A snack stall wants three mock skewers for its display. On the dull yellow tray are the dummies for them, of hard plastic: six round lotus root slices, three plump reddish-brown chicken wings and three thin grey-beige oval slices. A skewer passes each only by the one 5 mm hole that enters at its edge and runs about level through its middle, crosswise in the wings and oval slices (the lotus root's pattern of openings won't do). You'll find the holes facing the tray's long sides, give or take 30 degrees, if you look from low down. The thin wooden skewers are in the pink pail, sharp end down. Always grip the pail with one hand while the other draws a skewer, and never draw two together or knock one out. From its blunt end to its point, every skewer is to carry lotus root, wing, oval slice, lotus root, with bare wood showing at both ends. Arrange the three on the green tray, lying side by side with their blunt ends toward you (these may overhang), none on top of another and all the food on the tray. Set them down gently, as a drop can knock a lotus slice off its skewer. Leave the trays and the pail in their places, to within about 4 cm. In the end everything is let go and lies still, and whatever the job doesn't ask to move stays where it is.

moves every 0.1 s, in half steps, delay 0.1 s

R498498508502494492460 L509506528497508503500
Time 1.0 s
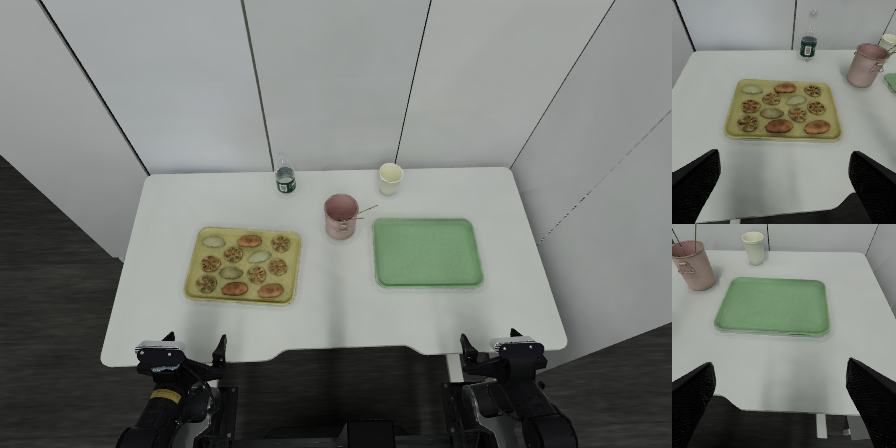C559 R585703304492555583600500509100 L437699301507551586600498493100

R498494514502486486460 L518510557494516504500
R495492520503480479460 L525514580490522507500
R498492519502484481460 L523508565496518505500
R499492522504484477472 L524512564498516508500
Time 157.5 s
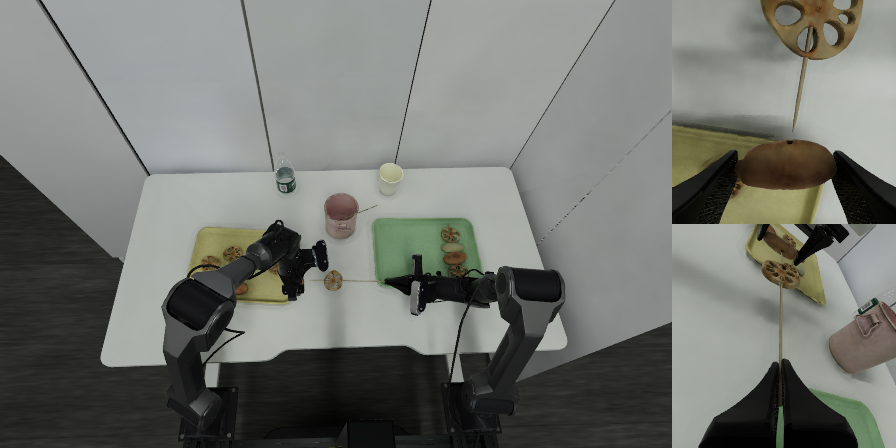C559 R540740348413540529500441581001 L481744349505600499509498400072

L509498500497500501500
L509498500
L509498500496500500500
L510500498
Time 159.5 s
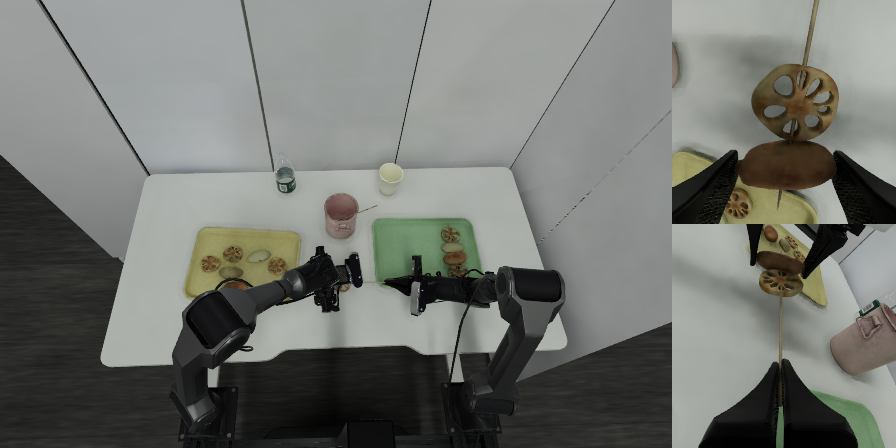C559 R540740347413540528499441581001 L499742347498595530513530405072

L520492500518500499500
L520492500518502499500
L518494499513502500500
R501504503 L513496500509502500500
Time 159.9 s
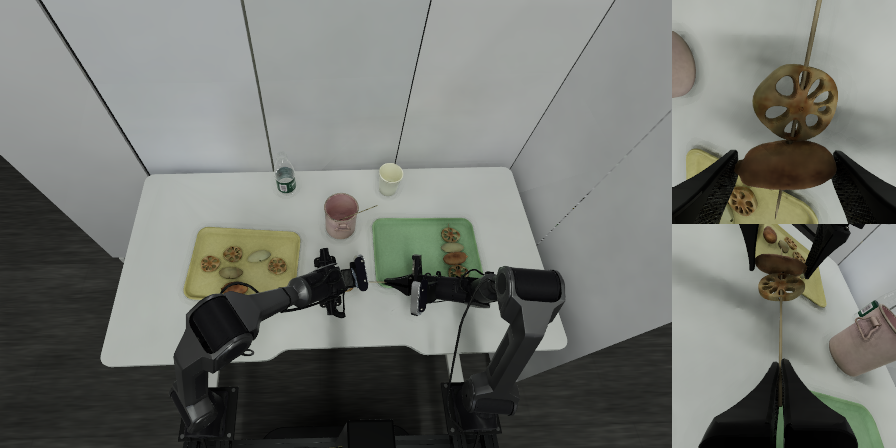C559 R540740347412539528499441581001 L502741347497592538513538408072

R501504503 L508498502505502498500
L506498501
L504498500
L504500500
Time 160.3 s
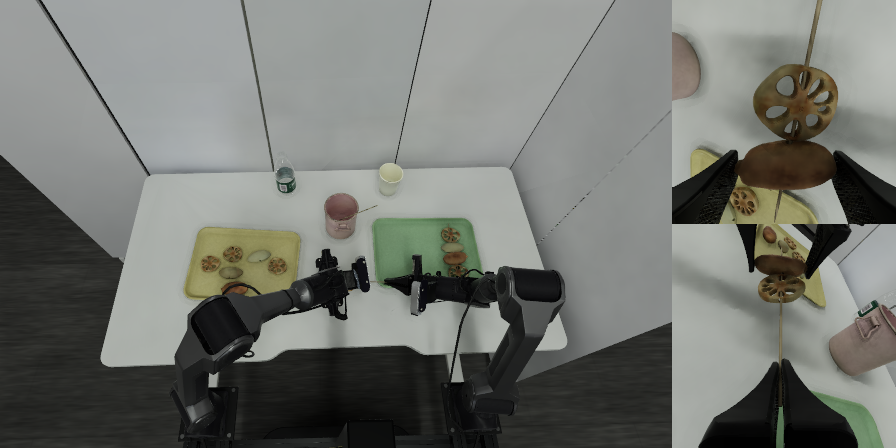C559 R540740347412539528499441581001 L502740348497592539514539409072

L504500500
L504500500
L504498500
L503498499
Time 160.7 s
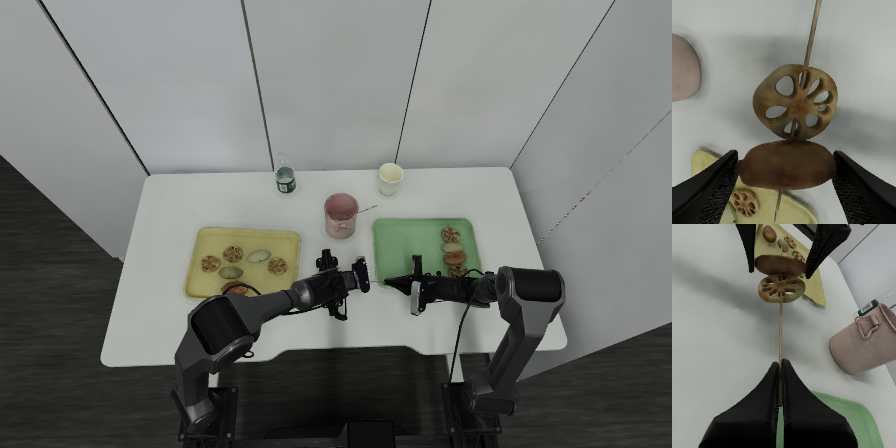C559 R540740347413539528499441581001 L502741348497592540513540409072

hold
hold
hold
hold
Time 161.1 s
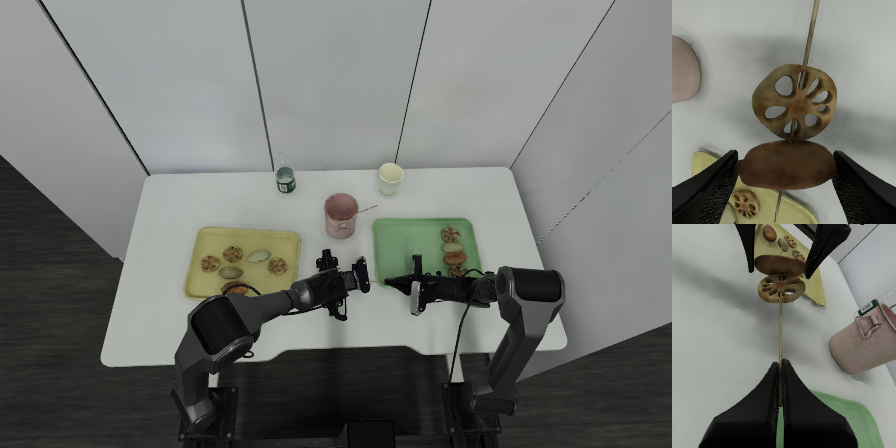C559 R540740347413540528499441581001 L503741348497592540513540409072

hold
L503498499500500500516
L503498499500500500516
L499498502500500500509
R496496494 L496500505
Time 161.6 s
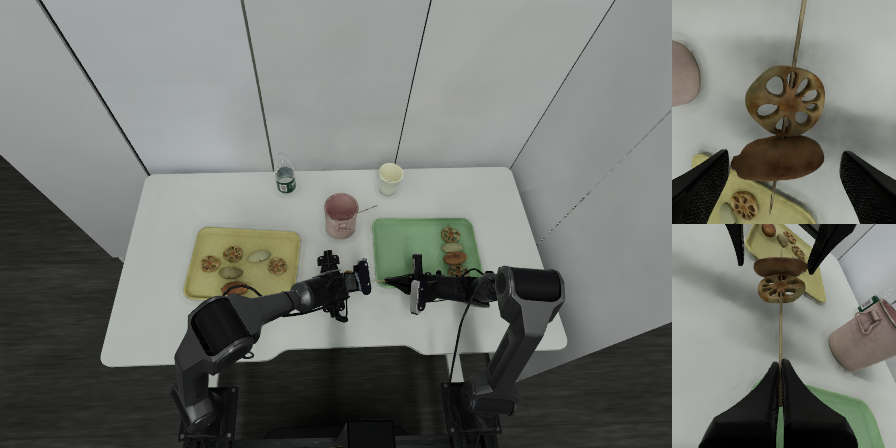C559 R540741348413541529500441581001 L504741347498592540512540409086

R496496494 L496500505
R496496494 L494500504
R496496494 L464482497489498499500
R496496494 L435462488480500500500
R498496495 L419460485469496501500
R498498495 L415468483460492501500
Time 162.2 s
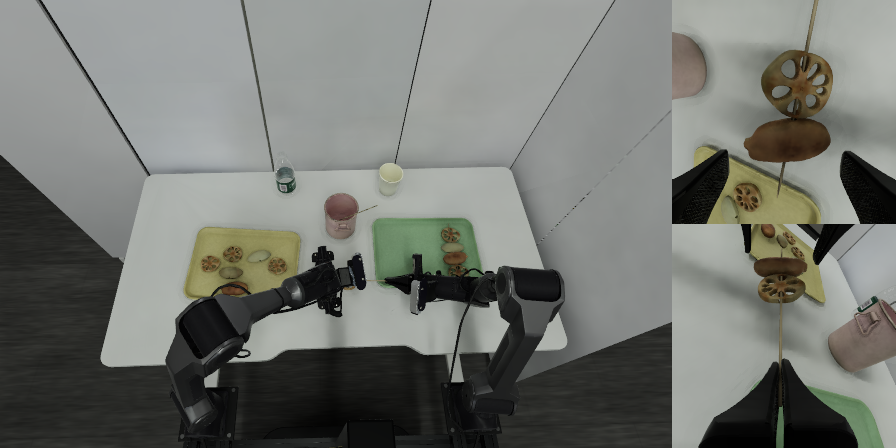C559 R540741348413540529500441581001 L497735347501594534514534407086

R500500496 L425482486464478501500
R500500496 L437486493477466498500
L448492503486456498500
L452496509490452498500
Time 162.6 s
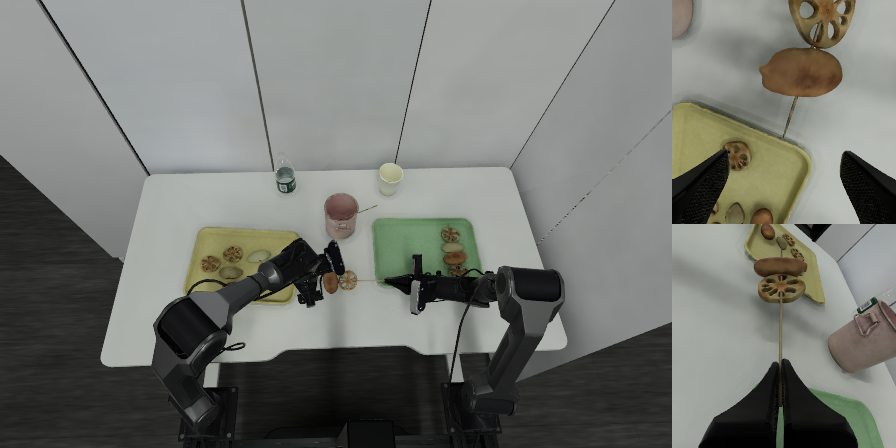C559 R540740348413540529500441581001 L485732346497598519530519406086

L454500514491450496500
L454502519491450496500
L454506523491448496500
L455510526491448496500
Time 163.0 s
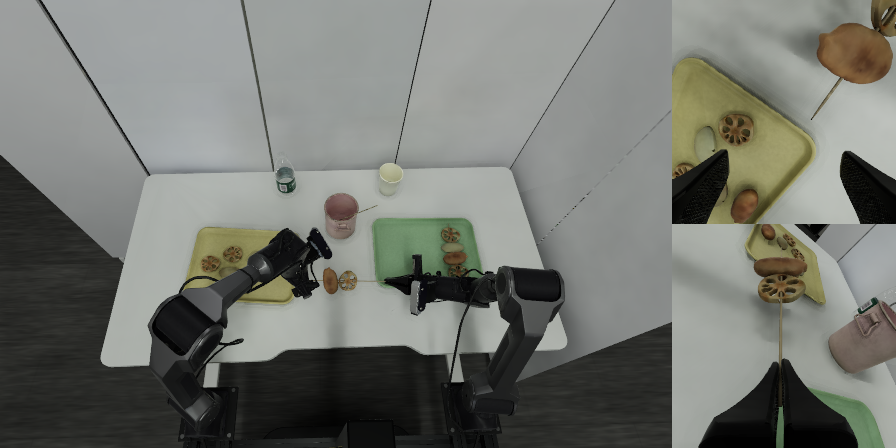C559 R540741348413540529500441581001 L478732350496599515555515418086

L455518526491448496500
L456520528490450498500
L458522529490450498500
L458522529491450496500
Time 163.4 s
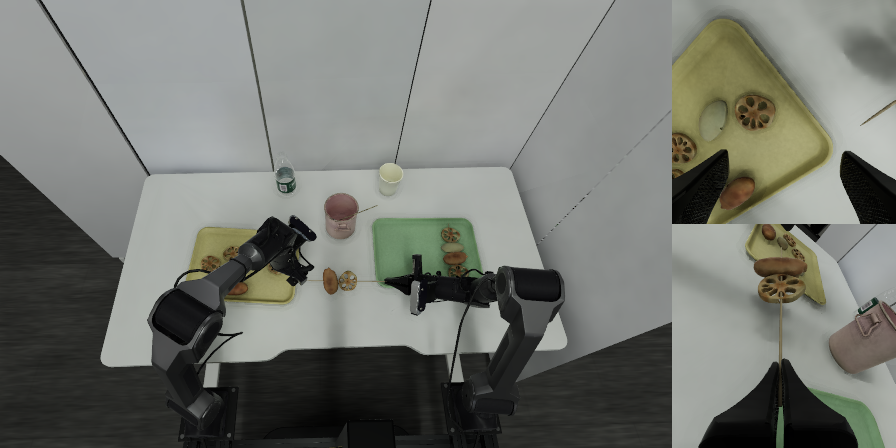C559 R540741348413540529500441581001 L471734355495599511576511436086

L458524529493450497500
L458524529493448497500
L460524530493448497500
L461526528491448496500
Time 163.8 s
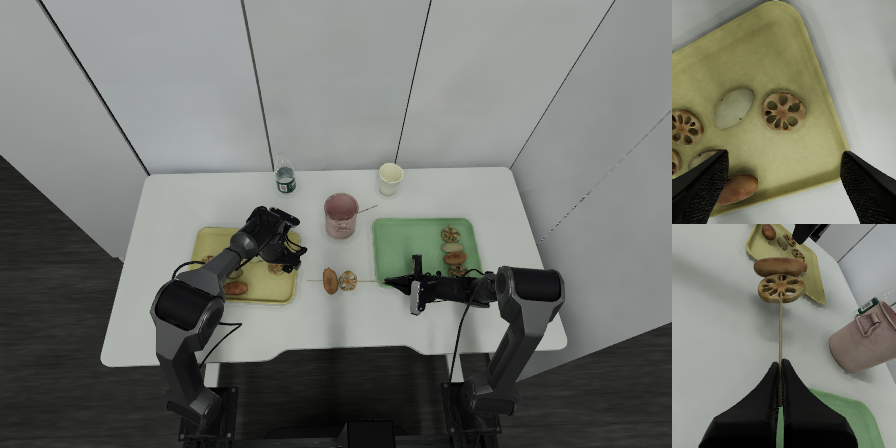C559 R540741348413540529500441581001 L464736361495600508591508460086

L463526527492450494500
L463526527492450494500
L466526526492450494500
L469524523491452496500
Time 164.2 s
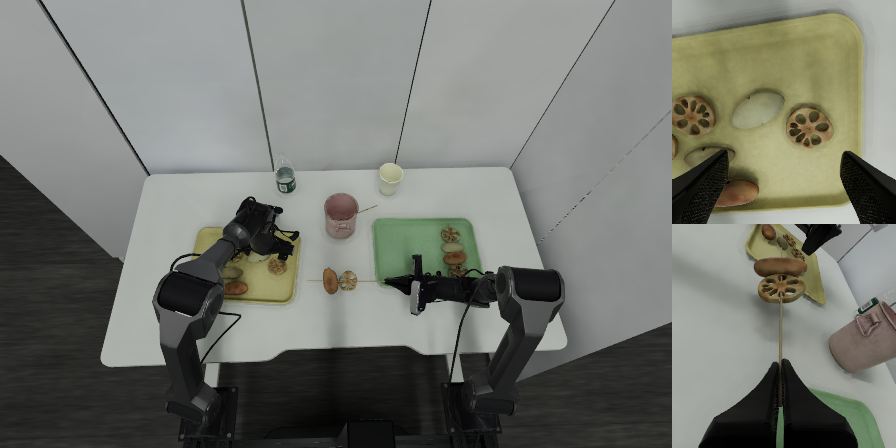C559 R540741348413540529500441581001 L458740366496600504599504487086

L481518513493466497500
L484516510493468497500
L487516509495472498500
L487516509493472497500
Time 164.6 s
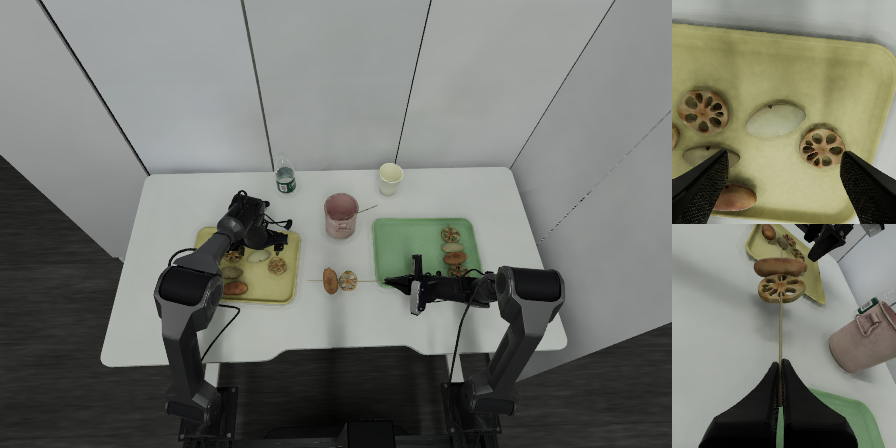C559 R540741348413540529500441581001 L455742370498600503600502506086

L489514506494476499500
L490514507492476498500
L490514507493474497500
L492514507493472497500
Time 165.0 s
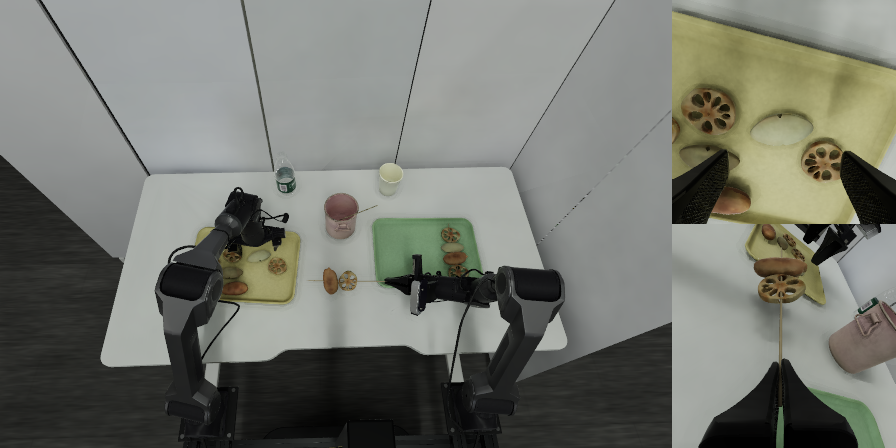C559 R540741348413540529500441581001 L453743372499600501598501519086

L494514504493476497500
L495512502494484499500
L497510497494492499500
L498508495496496500500
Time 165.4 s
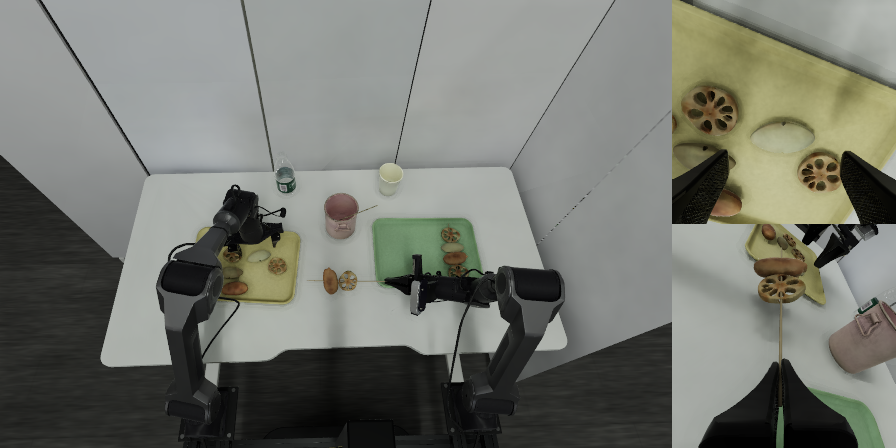C559 R540741348413540529500441581001 L452744373500600500596500529086

L500506496
L500506496
L500506496
L500506496
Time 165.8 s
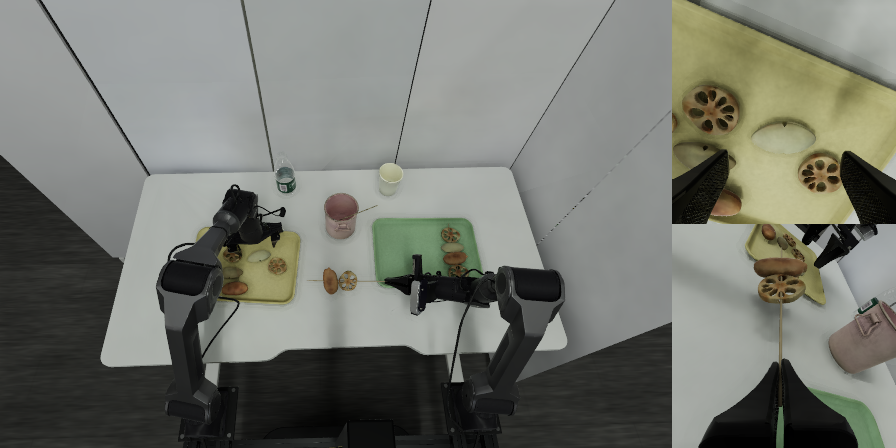C559 R540741348413540529500441581001 L452744373500600499595500530086

L500504496
hold
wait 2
L500518500500500500496
L501532498500498500500
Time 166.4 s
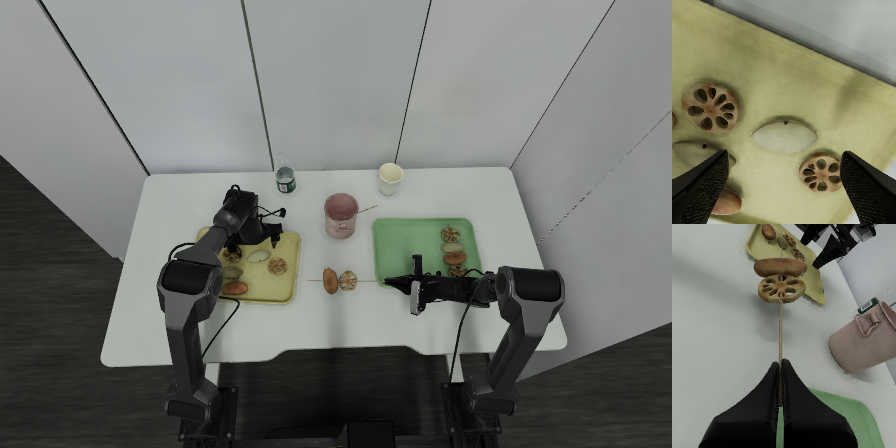C559 R540741348413540529500441581001 L452745372500600498595501530086

L501540498
L501540498
L501534498
L501528498
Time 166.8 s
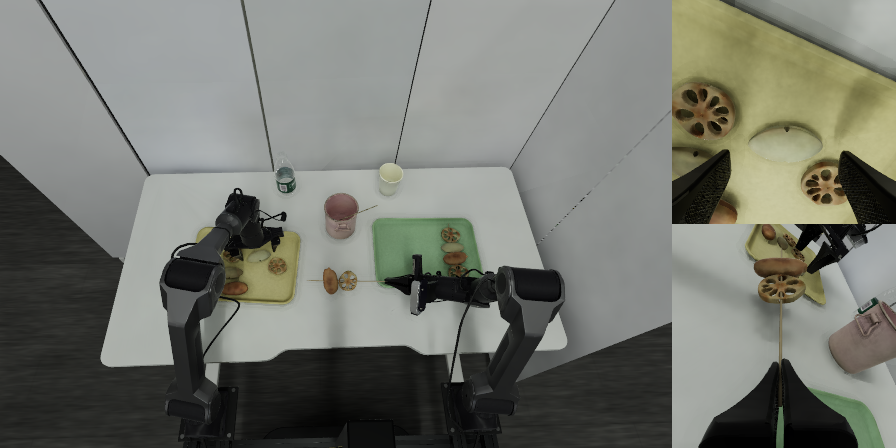C559 R540741348413540529500441581001 L452750372500600497595501531084

L500520500
L500518500
L501520498
L499522497
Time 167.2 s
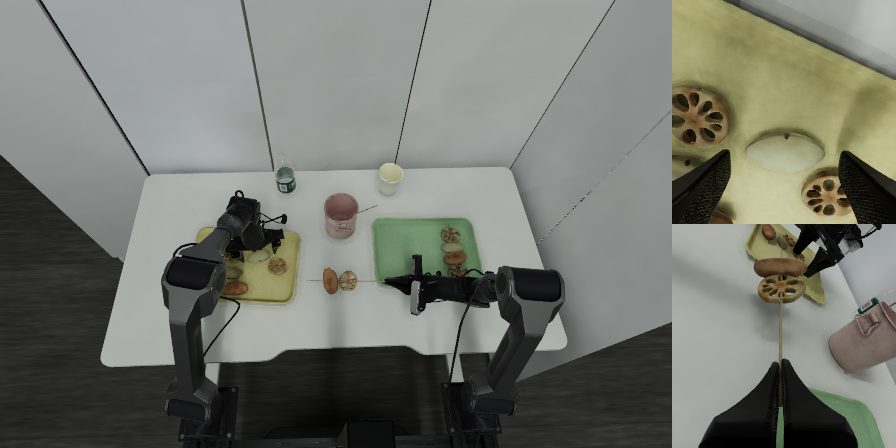C559 R540741348413540529500441581001 L452752372500600498595501531084

L499524497
L499518497
L499512497
L501506498
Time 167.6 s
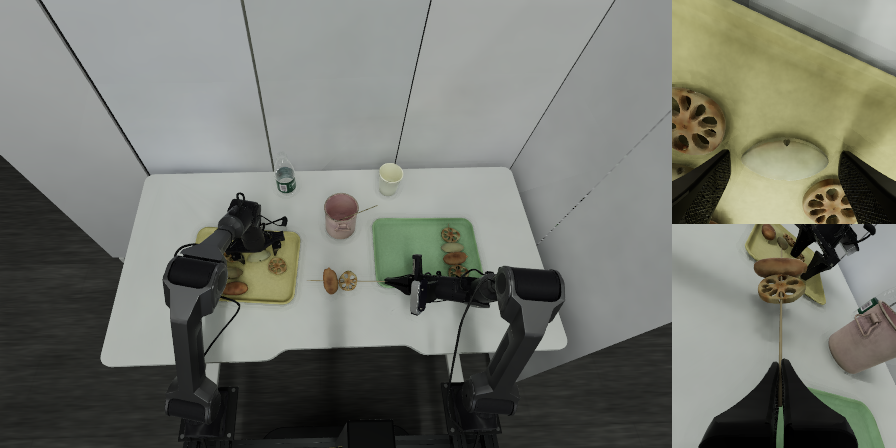C559 R540741348413540529500441581001 L452755372500600497595501531084

L500506500
L499506497
L501504498
L500504500
hold
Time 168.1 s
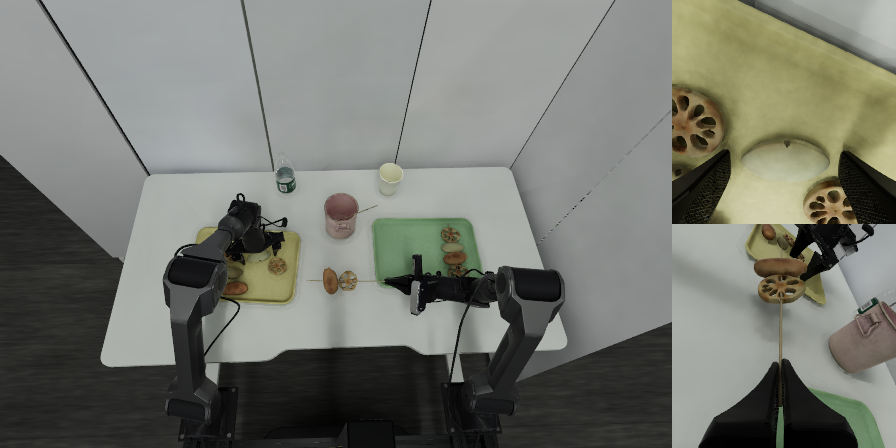C559 R540741348413540529500441581001 L452755371500600498595501531084

hold
L500502500500498500495
L499502497500498500495
L499500497497500501495
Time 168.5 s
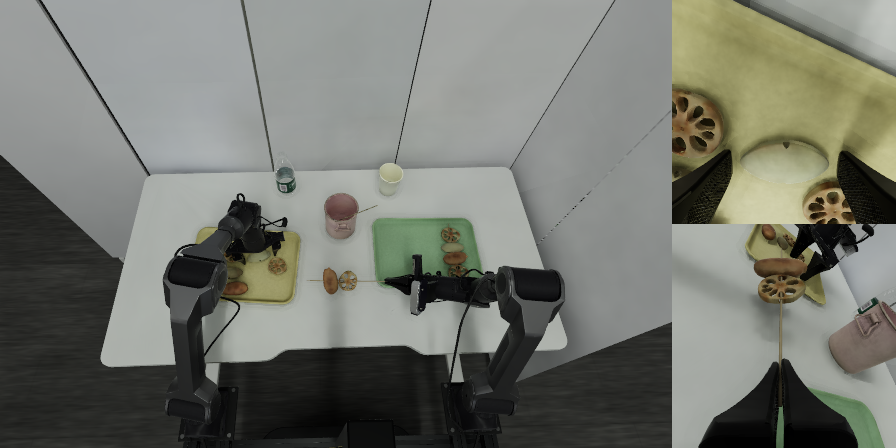C559 R540741348413540529500441581001 L452755372500600498595500532079

L499500497497500501495
L499500497497500501495
L500500500500500500495
L500500500500500500495
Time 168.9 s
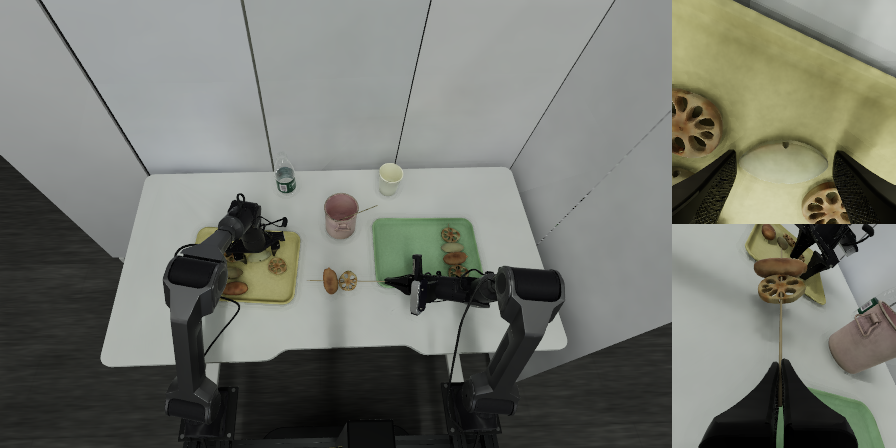C559 R540741348413540529500441581001 L452755372500600498595500532073

L498500499500500500495
L498500499500500500495
L498500499500500500495
L498500499500500500495
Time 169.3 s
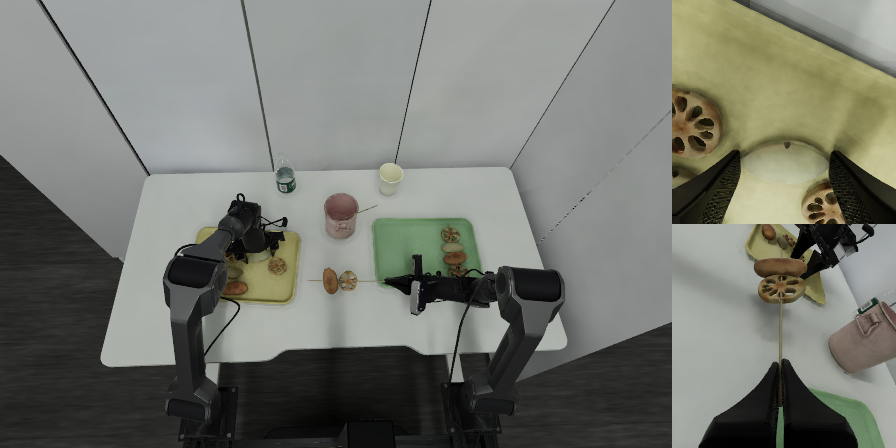C559 R540741348413540529500441581001 L452755372500600498595500532068

L498500499500500500495
L500500500500500500495
L501464498500502500508
L501428498
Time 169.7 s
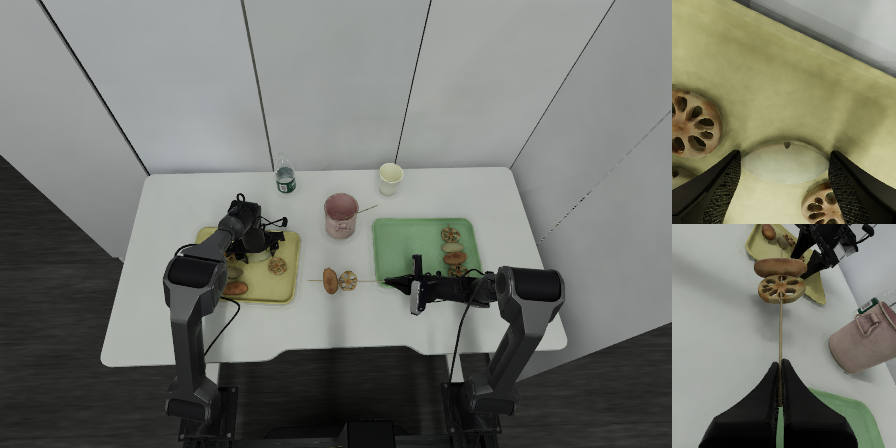C559 R540741348413540529500441581001 L452755372500600498595501532068

L508422493502520501500
L515426491506536501500
L521448488506548501500
L524464482506552501500
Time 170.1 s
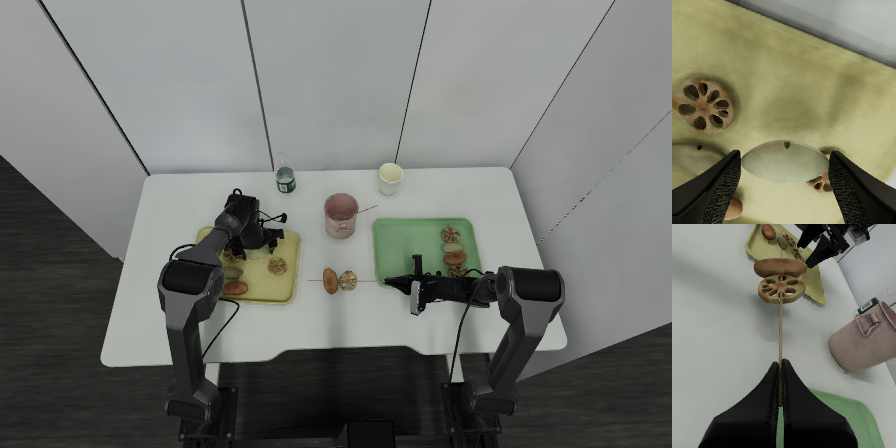C559 R540741348413540529500441581001 L453745370500600498598500520068

L521474479504554502500
L519476478504554502500
L517476482505554502500
L519476482506554501500
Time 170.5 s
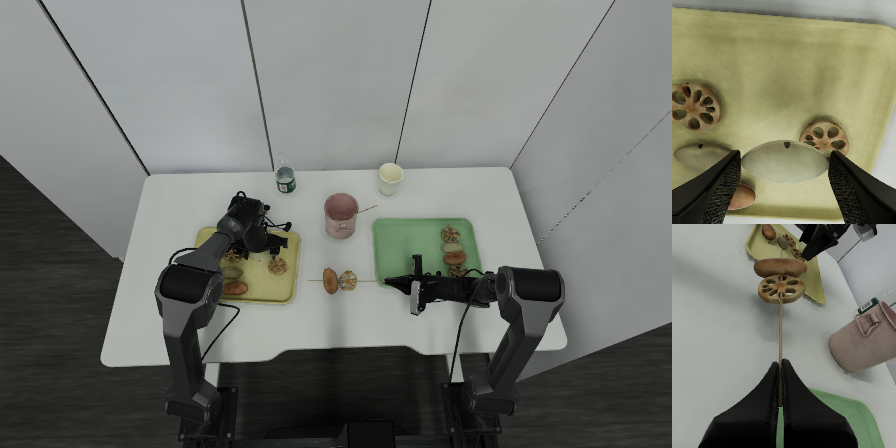C559 R540741348413540529500441581001 L456743366499600498600500493068

L518478484506554501500
L519478487506554501500
L519480487507554499500
L519482487507554499500
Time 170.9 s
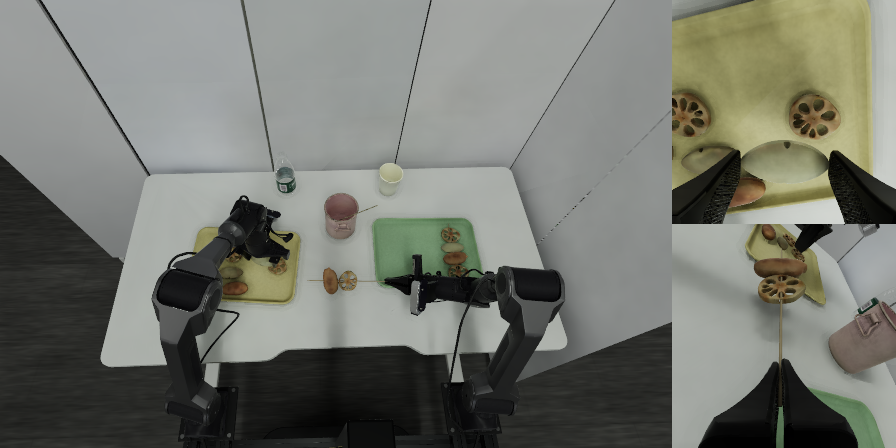C559 R540741348413540529500441581001 L458741362499600498594500466068

L519482487507554499500
L521484488507554499500
L521486488507554499500
L521488488507554499500
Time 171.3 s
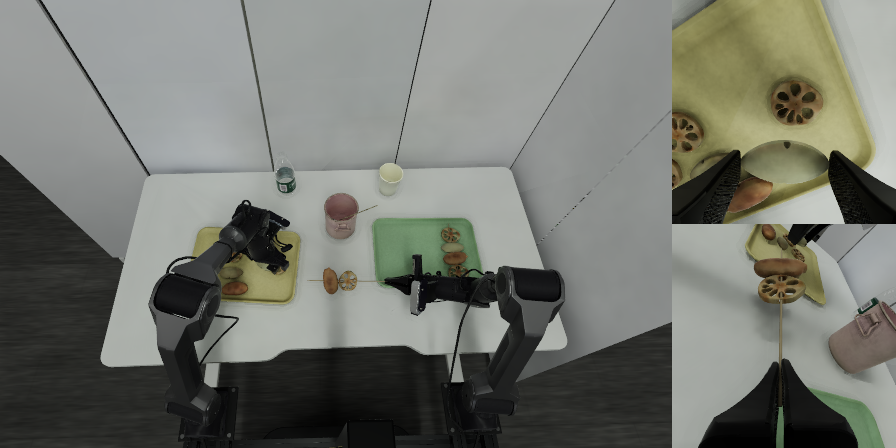C559 R540741348413540529500441581001 L460740359499600499581500441068

L521488488507552499500
L523488488507552499500
L525490489507554499500
L526492487507554499500
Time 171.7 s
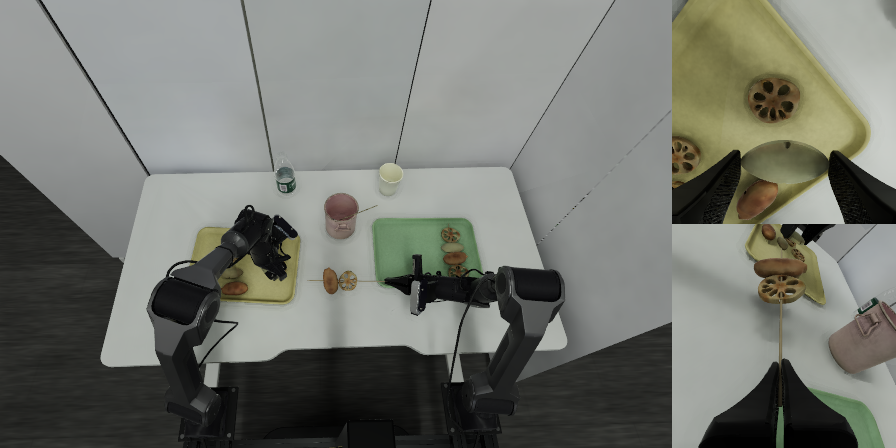C559 R540741348413540529500441581001 L462740356500600500562500421068

L526496486509554500500
L526498486508554502500
L526498486506554501500
L527498484506554501500
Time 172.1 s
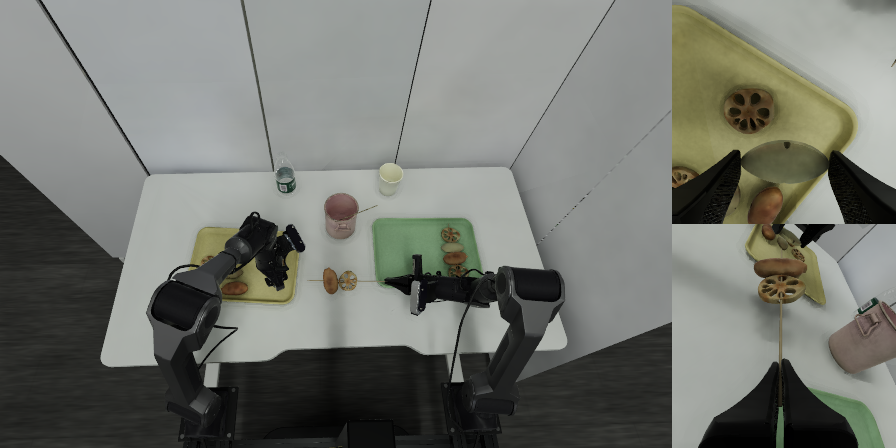C559 R540741348413540529500441581001 L466742353500600501538501407068

L527500484507552499500
L528502482509552500500
L522500490507538499500
L522496495504526500500
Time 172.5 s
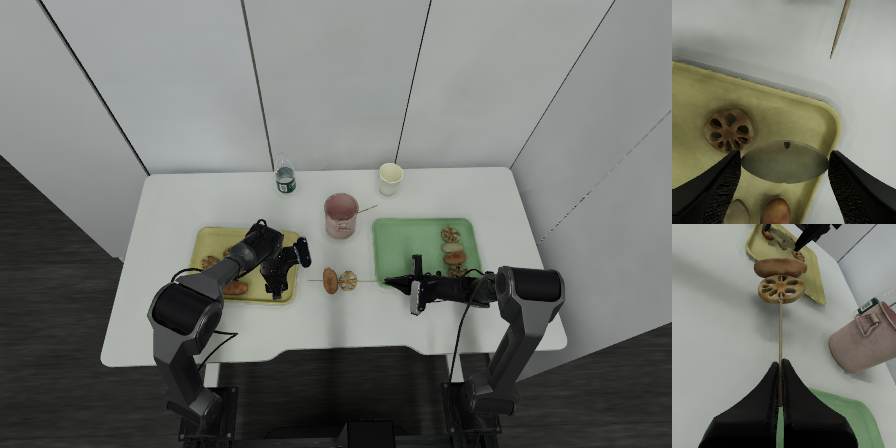C559 R540741348413540529500441581001 L469743349500600502513502401068

L525492498503518499500
L527492499503516499500
L526494501503516499500
L526494501501514498500
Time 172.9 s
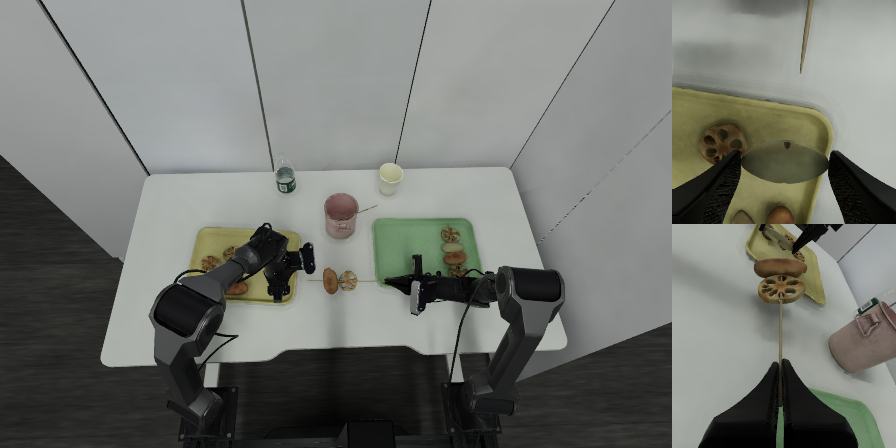C559 R540741348413540529500441581001 L472743348500600502506502400068

L526494501501514498500
L526494501501512498500
L522494501500508500500
L514494502498506499500
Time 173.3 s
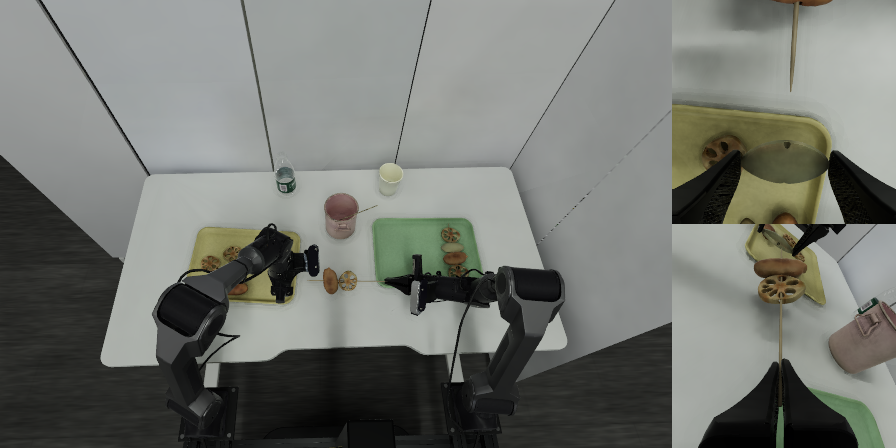C559 R540741348413540529500441581001 L474744348500600502501502400068

L512494503
L510494502
L510494502
L508494502
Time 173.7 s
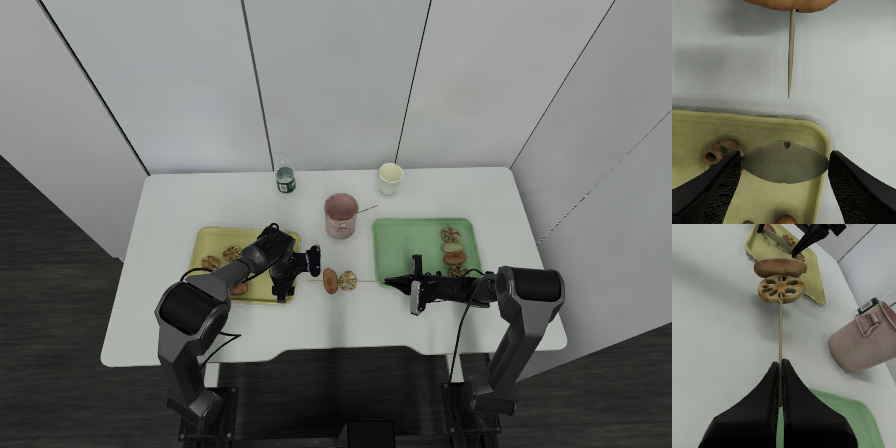C559 R540741348413540529500441581001 L475743348500600501500501400068

L508494502
L506496501
L504498500
hold
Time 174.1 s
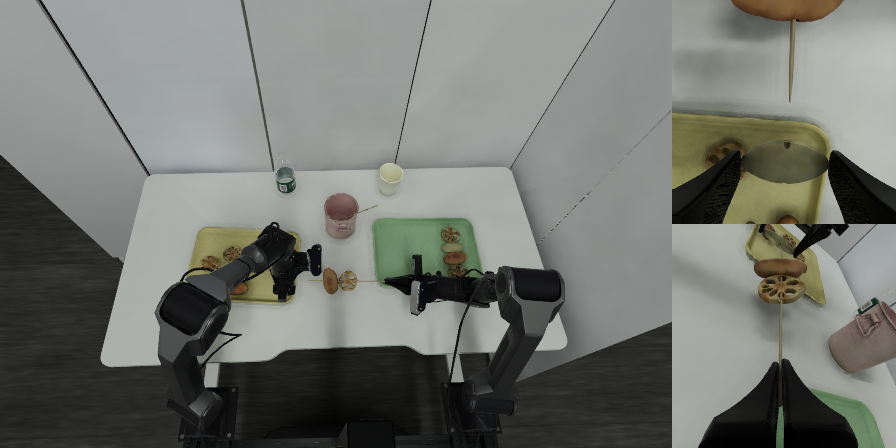C559 R540741348413540529500441581001 L476743348501600501499501400068

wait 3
L504494502504496500500
L508488502506492501500
L513488501504492502500
L514488504502494501500
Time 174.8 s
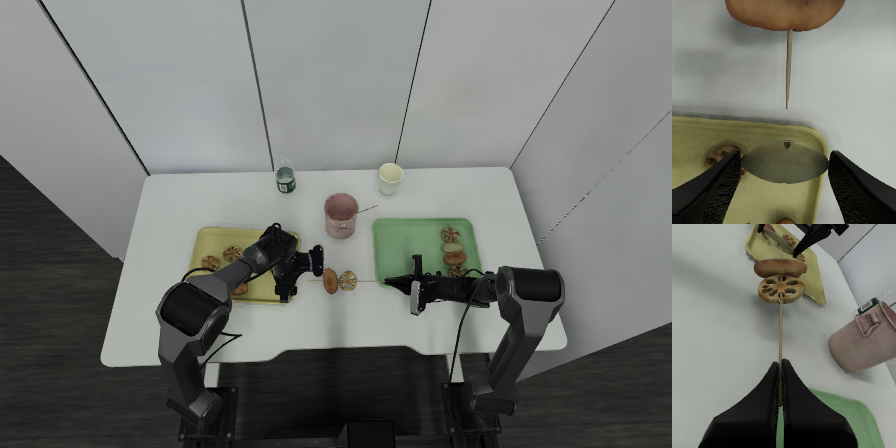C559 R540741348413540529500441581001 L477743348501600501501501400068

L511490505
L507494503
L508498502497498501500
L505500502
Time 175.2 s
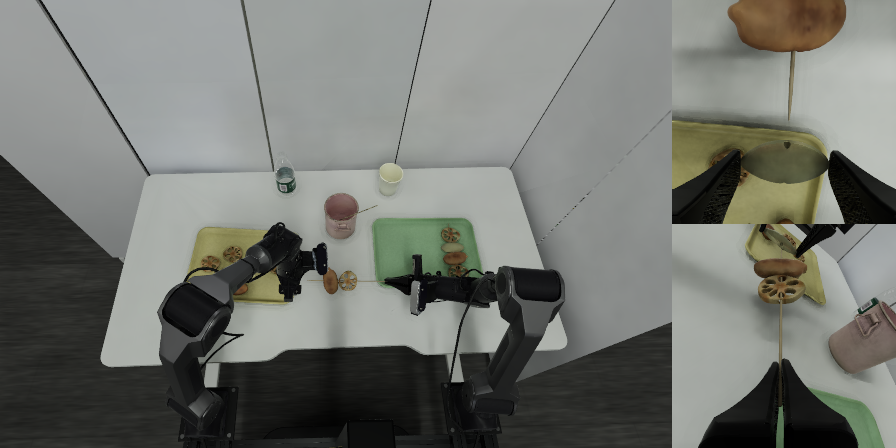C559 R540741348413540529500441581001 L479741348501600502501502400068

hold
hold
hold
hold
